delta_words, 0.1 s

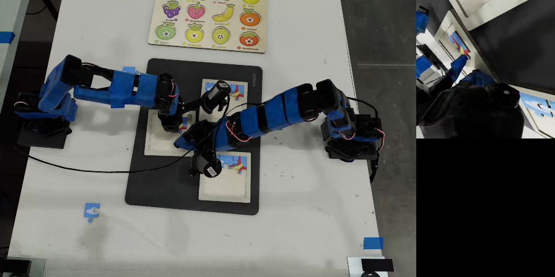R -43 672 217, -78 63 -5, 55 64 -53, 0. L -62 664 273, 6 100 0, -3 0 -100, 61. Camera 681, 2 94 33, 100 -2 0

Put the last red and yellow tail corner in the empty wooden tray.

R right 7 down 10 near 3 tipaway 0 open 2 L right 8 down 4 away 12 tipright 1 open 1
